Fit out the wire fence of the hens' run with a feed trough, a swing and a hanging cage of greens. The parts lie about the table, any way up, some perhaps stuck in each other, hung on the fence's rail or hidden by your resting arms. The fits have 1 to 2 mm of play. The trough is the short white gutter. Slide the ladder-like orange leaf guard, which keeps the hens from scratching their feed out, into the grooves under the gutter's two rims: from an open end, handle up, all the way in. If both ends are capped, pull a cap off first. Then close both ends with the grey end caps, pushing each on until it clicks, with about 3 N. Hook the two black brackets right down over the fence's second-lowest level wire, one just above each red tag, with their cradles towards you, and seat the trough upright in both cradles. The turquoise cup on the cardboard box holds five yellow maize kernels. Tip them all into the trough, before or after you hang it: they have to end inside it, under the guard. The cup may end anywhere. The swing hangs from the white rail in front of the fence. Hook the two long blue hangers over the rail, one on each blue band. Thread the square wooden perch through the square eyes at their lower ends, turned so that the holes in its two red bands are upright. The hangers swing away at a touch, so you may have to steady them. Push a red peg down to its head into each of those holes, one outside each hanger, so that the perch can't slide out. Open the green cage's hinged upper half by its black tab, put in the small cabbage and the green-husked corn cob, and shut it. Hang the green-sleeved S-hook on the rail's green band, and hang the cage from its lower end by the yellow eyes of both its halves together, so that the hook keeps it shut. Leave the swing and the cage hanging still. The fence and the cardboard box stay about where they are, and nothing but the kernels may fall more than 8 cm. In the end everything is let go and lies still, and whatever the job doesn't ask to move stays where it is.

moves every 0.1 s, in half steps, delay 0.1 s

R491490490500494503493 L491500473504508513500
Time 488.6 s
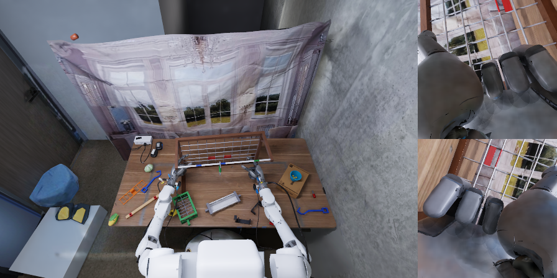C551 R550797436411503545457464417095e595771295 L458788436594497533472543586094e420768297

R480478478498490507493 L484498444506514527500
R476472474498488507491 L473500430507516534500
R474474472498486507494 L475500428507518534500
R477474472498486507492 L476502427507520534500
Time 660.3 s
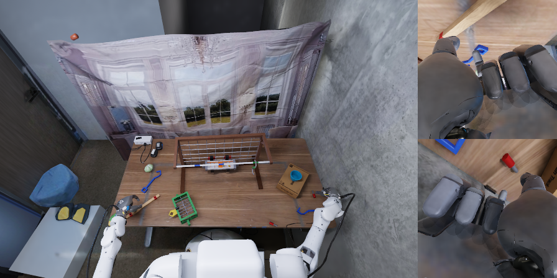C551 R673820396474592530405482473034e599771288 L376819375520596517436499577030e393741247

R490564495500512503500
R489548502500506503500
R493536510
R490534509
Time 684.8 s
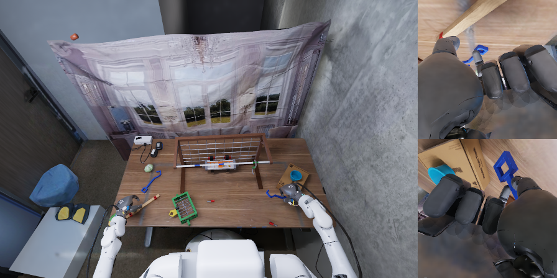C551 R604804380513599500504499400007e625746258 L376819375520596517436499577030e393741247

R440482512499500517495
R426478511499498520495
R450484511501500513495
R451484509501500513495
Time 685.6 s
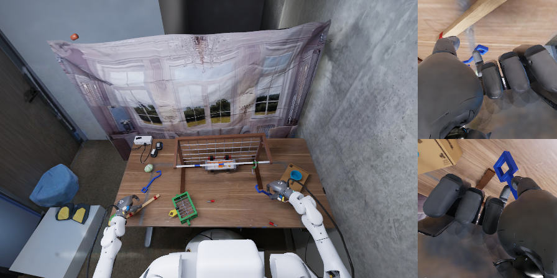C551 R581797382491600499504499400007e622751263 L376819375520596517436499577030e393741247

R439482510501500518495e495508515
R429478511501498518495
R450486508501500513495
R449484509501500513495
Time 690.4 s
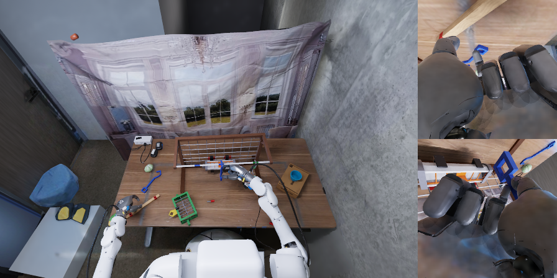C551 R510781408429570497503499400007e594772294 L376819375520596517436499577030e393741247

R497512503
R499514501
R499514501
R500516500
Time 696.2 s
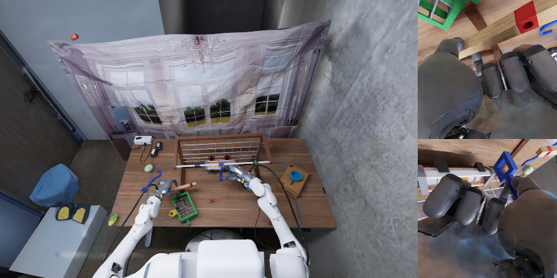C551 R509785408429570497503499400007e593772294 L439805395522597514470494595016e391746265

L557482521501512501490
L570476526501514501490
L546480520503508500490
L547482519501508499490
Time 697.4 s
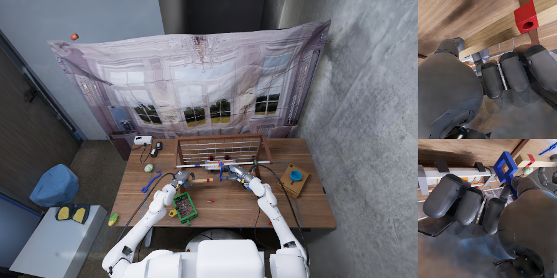C551 R509785408429570497503499400007e593772294 L465798403523597510487493599016e395751282

L521492508
L517494506500504500490
L515494508
L515494508501504499490
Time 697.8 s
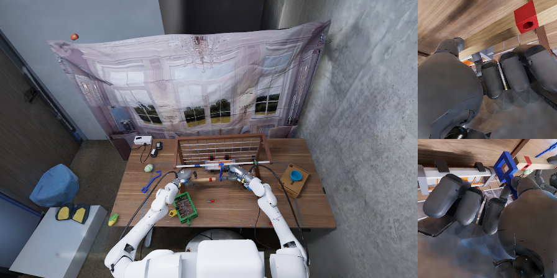C551 R509785408429570497503499400007e593772294 L469797404524597509490493599016e396752285

L517494506
L510496505
L506498503
hold
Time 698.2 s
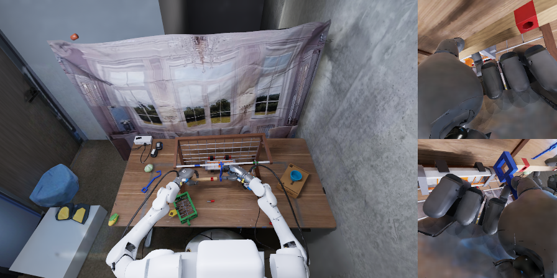C551 R509785408429570497503499400007e593772294 L471796405524597509491493599016e397752286

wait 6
L504496502
L510494502
L516492499
L517492498
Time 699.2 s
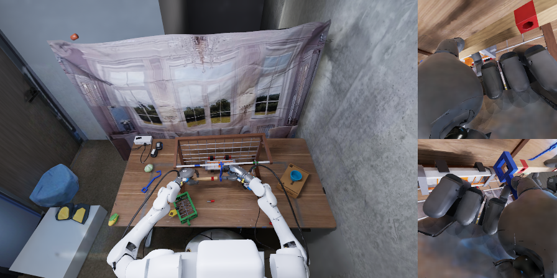C551 R509785408429570497503499400007e593772294 L472795405524597509491493599016e397753287

L511494498
L507496499
hold
hold
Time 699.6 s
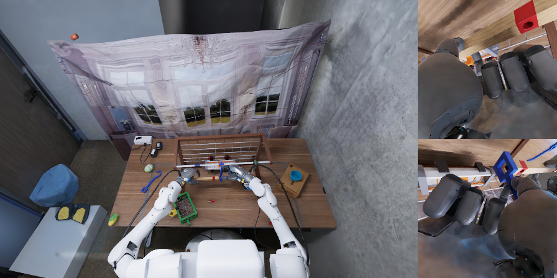C551 R509785408429570497503499400007e593772294 L474794405524597509491493599016e398753287

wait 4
L506500500
L511500500
L510500499
L511500500
L513500502
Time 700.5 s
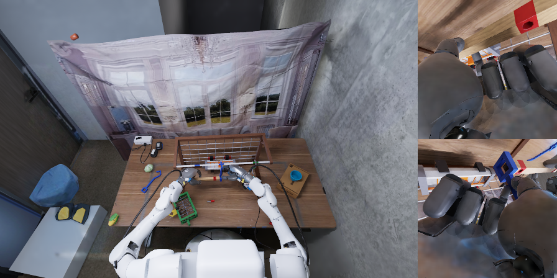C551 R509785408429570497503499400007e593772294 L476794405524597509491493599016e399754288

L511500500
L510498499501498499490
L513500499
L513500499
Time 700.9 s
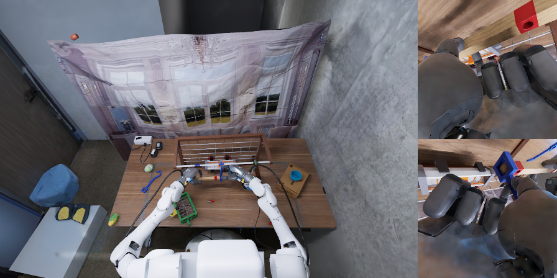C551 R509785408429570497503499400007e593772294 L477794406524597510490492599016e400755289

L513500499
L513498502
L510500499
L506500500
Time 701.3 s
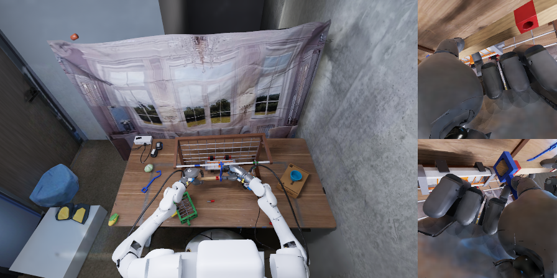C551 R509785408429570497503499400007e593772294 L480794405525596510490492599016e401756289

hold
hold
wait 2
L508500500
L520500501
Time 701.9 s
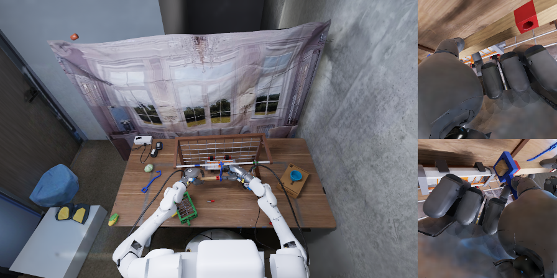C551 R509785408429570497503499400007e593772294 L480794406524596510490492599016e401757290

L530500500
L531498501
L528498501
L525498501
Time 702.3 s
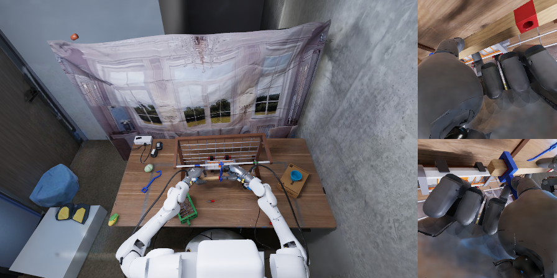C551 R509785408429570497503499400007e593772294 L485795406524596510490492599016e404758292

L521498499
L518498499
L518498499
L520498501
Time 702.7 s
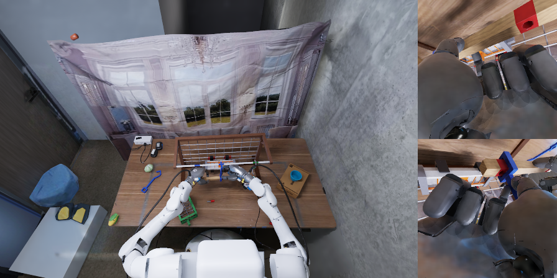C551 R509785408429570497503499400007e593772294 L488795406524596510490492599016e406760293

L517498501
L508498500
hold
hold
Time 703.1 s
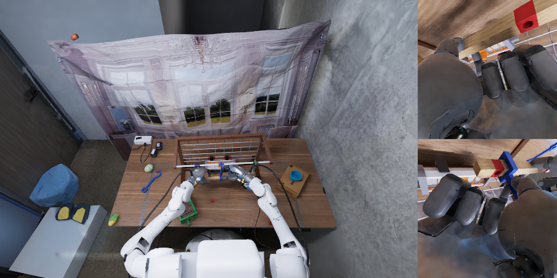C551 R509785408429570497503499400007e593772294 L491794406525596510490492599016e407760294

hold
R500500500500500500519
R500500500500500500519
R500500500500500500512
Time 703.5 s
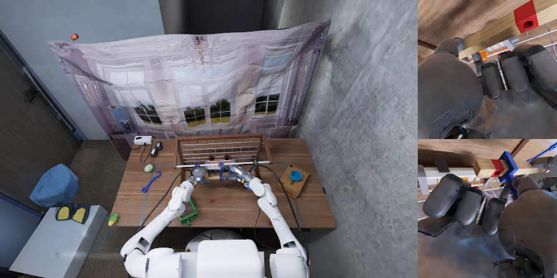C551 R509785408429570497503499400014e593772294 L491794406525596510490492599016e407760294

hold
hold
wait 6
R524498500500516500500
R547496498500530500500 L500502500
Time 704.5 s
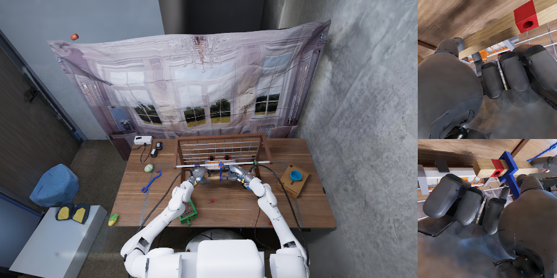C551 R510785409429570498501499400021e593773292 L491794406525596510490492599016e407760294

R554498470500528500500
R549500447500520500500 L500500500501502501490
R542504445499514499500
R547514451498510491500 L500500500
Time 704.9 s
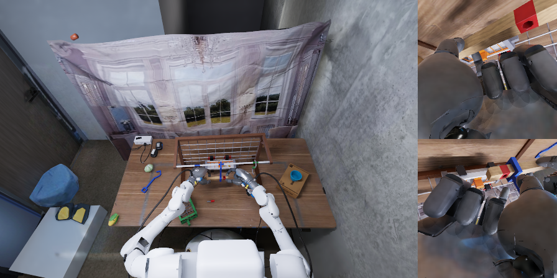C551 R519784403430570510485499401021e594774279 L491794406524596510490492599016e407760294

R554522453496506484500
R557526453495504483500
R558526454495502483500
R560528456495502480500 L500502500499502501490
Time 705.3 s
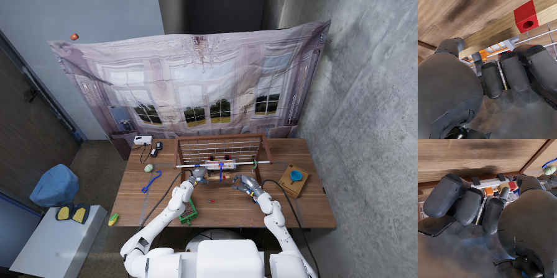C551 R529788393437577510482498402021e600771269 L491794406524596510491492599016e407760294

R560528459494502479500
R557528458494502479500
R558528460495504477500
R558530460495504477500
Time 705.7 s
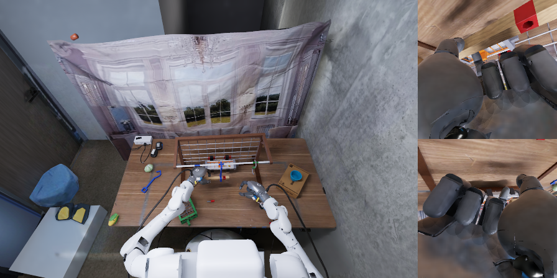C551 R540794385449586508480497402021e606766261 L491794406524597510491492599016e407760295

R558530460494502479505
R560532461494502479505e535462470
R560532461494504476500e535462473
R560530461494502476500
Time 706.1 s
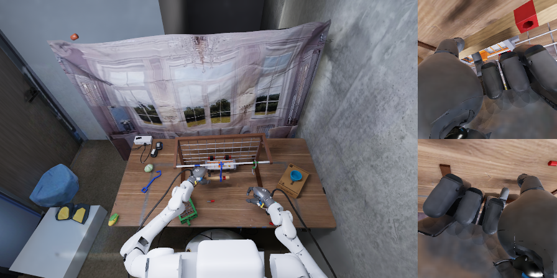C551 R551800377463593505478496403024e612760255 L491795406524597510491492599016e407760295

R555530460494502476500
R560530461494502476500 L500502500
R554532458494502479500
R558532460495502477500
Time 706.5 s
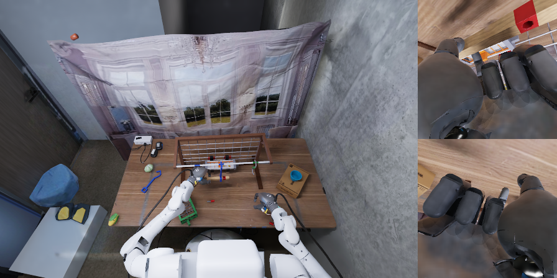C551 R562806369479598502476496403024e617753250 L491795406524597510492492599016e407760295

R557532458492502477500 L501500501499500499490
R557530458492502477500
R555528460494502479500
R551528461495502480500
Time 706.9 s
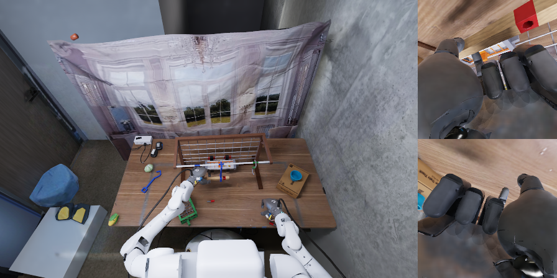C551 R573812362495600498474496403024e620748246 L491795406524597509492493599016e407760295

R534518474496502487500
R526514478496502490505
R529512481498502489505
R529514481498500489500
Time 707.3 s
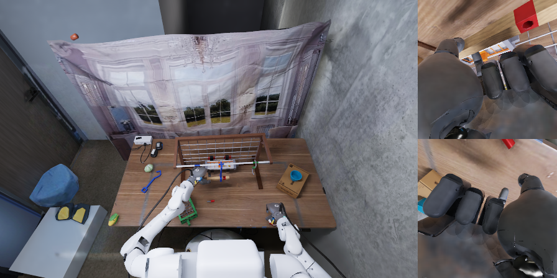C551 R580816356504600495473496404027e621744243 L491795406524597509492493599016e407760295

R523512484498500491500
R522508488499502493500 L500500500
R517506492499502493500
R514506492
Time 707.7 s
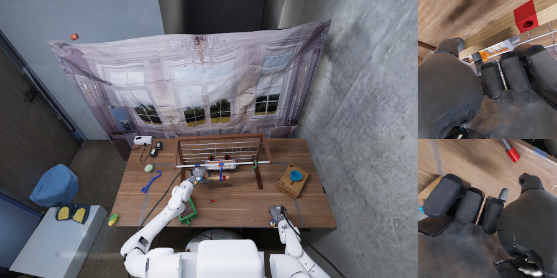C551 R584817353510599494472497404028e622742242 L491795406524597509492493599016e407760295

R513508491499500496500
R514508492
R516506494500500494500
R511502498
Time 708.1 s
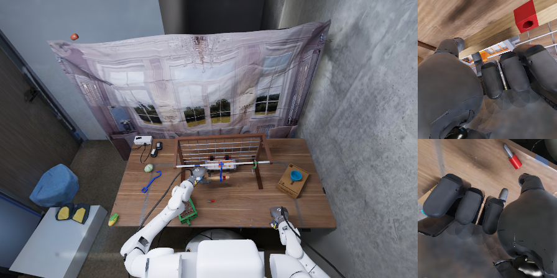C551 R586819352512599493472497404028e622741241 L491795406524597509492493599016e407760295

R506500500
hold
hold
R506530500
R506560500
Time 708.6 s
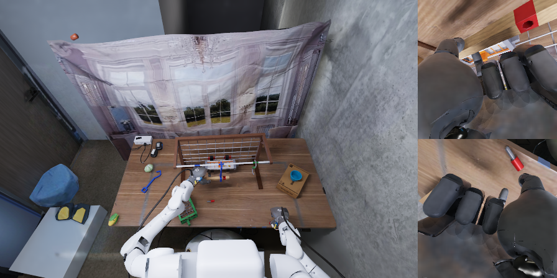C551 R587820351514599493472497404028e622741241 L491795406524597509492493599016e407760295

R503560497
R503548500
R504540502
R504534499
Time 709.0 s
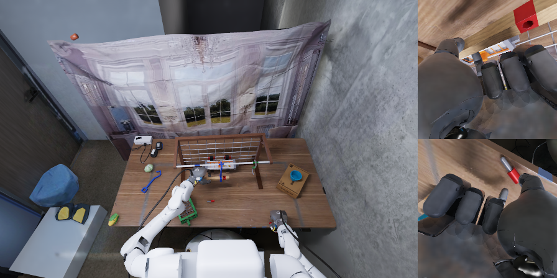C551 R588830351514599493472497404028e620744241 L491795406524597509492493599016e407760295

R503526500
R501516501
R500510503
R500508503500500500487
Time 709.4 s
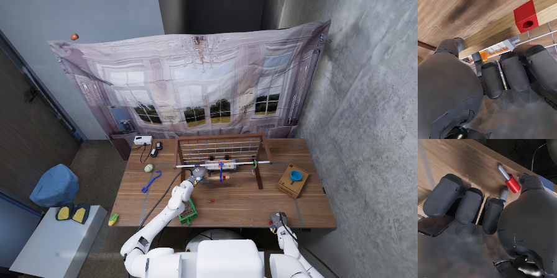C551 R589835350514599493472497404028e619745242 L491795406524597509492493599016e407760295

R500506503500500500487
R501504501500500500479
R499502501500500500484
R499502501500500500489
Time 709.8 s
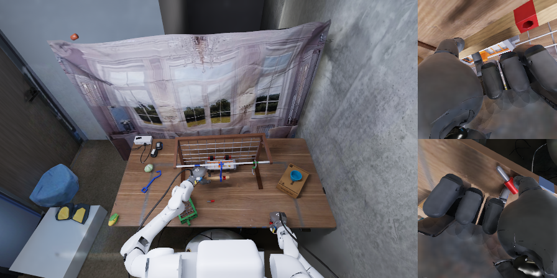C551 R589836351514599493472497404013e619746242 L491795406524597509492493599016e407760295

R500502500500500500489
R500502500500500500489
R500474500
R500446500
R501426504
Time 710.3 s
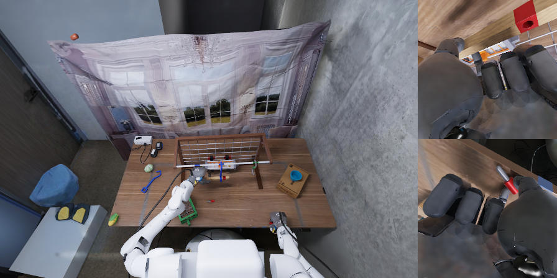C551 R589834350514599492472496404013e620745242 L491795406524597509492493599016e407760295

R501424504
R500454503
R500482503
hold
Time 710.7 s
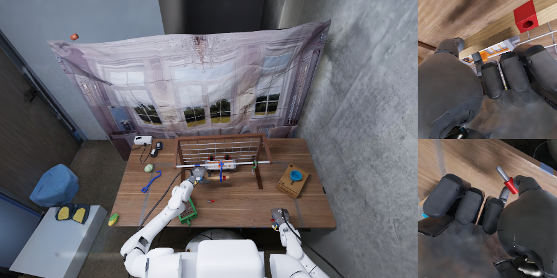C551 R589823351514599493472497404013e622741241 L491795406524597509492493599016e407760295

hold
R499496501
R499496501
hold
hold
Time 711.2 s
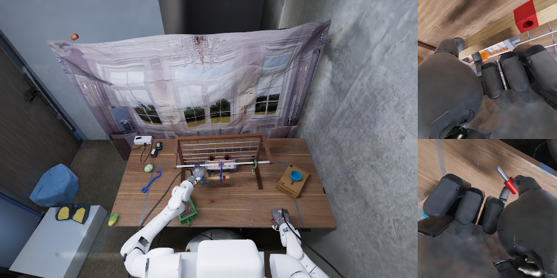C551 R589823351514599493472497404013e622741240 L491795406524597509492493599016e407760295

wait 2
R474492489495498513490
R447486478493494525490
R457484483496494520490
R458486493498494521490
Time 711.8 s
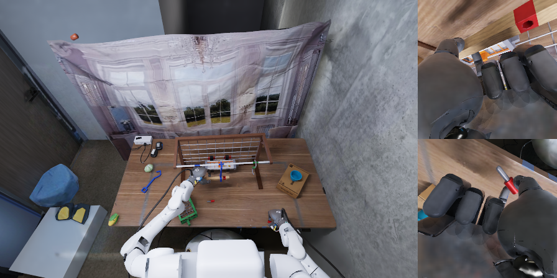C551 R582821348504599490475491404013e621740238 L491795406524597509492493599016e407760295

R441488498497494527490
R452490501499496520490
R450488511502496520490
R437484517503494527490
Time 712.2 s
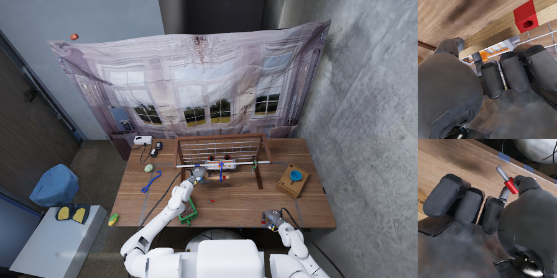C551 R571819347488598487480485403013e620740237 L491795406524597509492493599016e407760295

R444486516502496523490
R448484521503498521490
R438482524503496527490
R444482525503496524490
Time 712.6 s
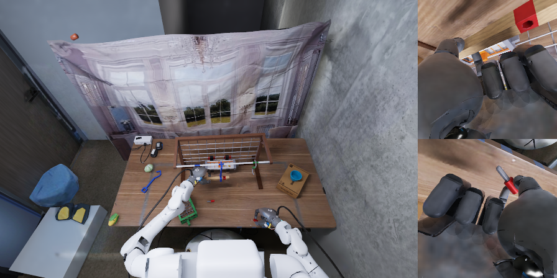C551 R559816349471595488486483402013e618744238 L491795406524597509492493599016e407760295

R449480530505498523490
R442476534507498526490
R446478533508498523490
R448476535506498524490
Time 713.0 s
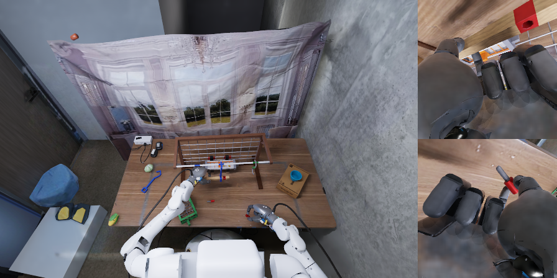C551 R548812354455589490491484402013e616750241 L491795406524597509492493599016e407760295

R445470540507498526490
R450472540508498523490
R452470542506498524490
R451468545507500526490
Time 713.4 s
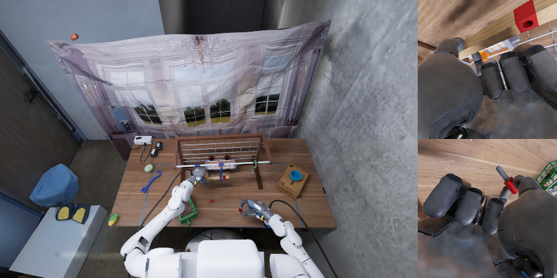C551 R537806361440580492495487401013e612756246 L491795406524597509492493599016e407760295

R454468545509500524490
R457466545509500524490
R460464551509500524490
R461466549508500523490
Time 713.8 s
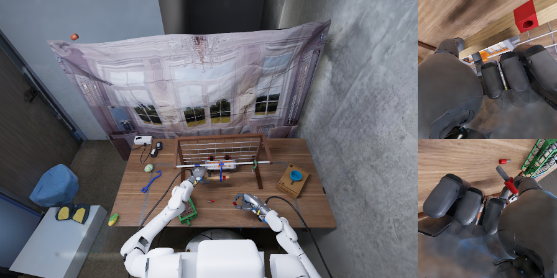C551 R528800369427568496497491400013e608763252 L491795406524597509492493599016e407760295

R461460561510500529490
R457452572513502534490
R464456574513502532490
R470462568512502527490
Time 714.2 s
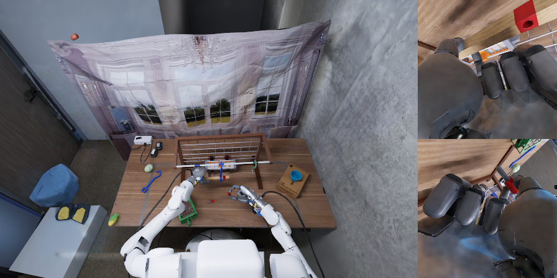C551 R521792381414552501498497400013e601769261 L491795406524597509492493599016e407760295

R478470559509502522490
R482472560509502522490
R485472563509504524490
R486474559509504522490
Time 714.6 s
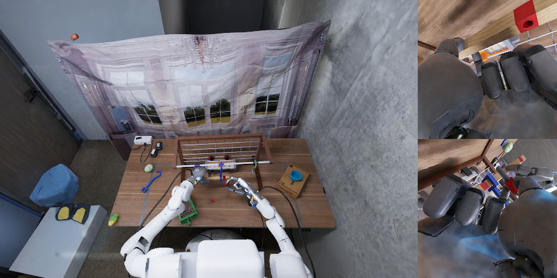C551 R517785393407536505496503400013e595774271 L491795406524597509492493599016e407760295

R490486536507502513490e487504539
R494490532505500512490e491502535
R496492531504500510490
R496490531504502510490
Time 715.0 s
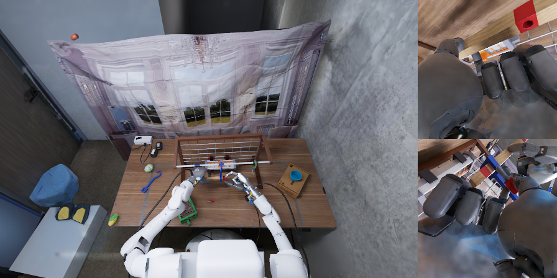C551 R516783401404526508494507400013e591776279 L491795406524597509492493599016e407760295

R496490525505502509490
R496494522504502507490
R496494520503500506490
R496492517503500506490
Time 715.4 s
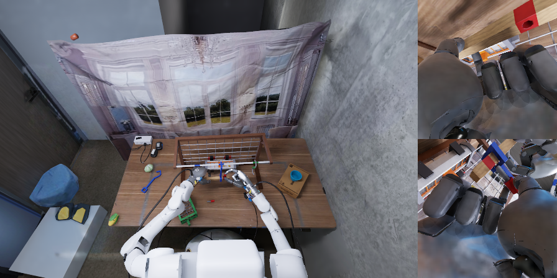C551 R515781405403520510492509401013e588776284 L491795406524597509492493599016e407760295

R496492517503500506490
R496494517503500506490
R497494514
R495496507
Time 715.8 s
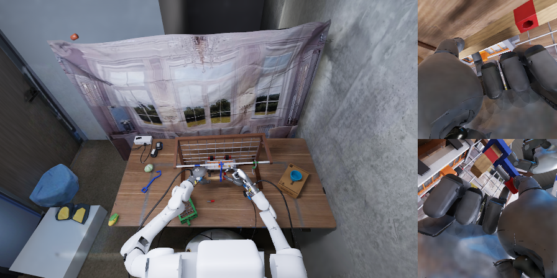C551 R515781408402517510492510401013e586776287 L491795406524597509492493599016e407760295

R496496501
hold
hold
hold
hold
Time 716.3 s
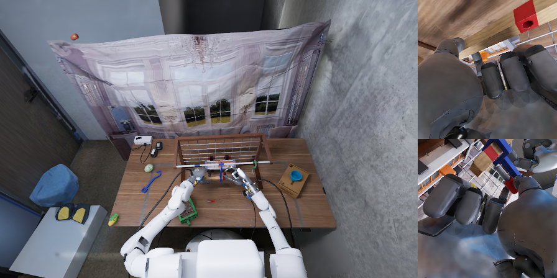C551 R515780409402516510492510401013e585776288 L491795406524597509492493599016e407760295

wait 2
R501506499504502502490
R501512499506502503490
R500516500
R501514501
R501514501
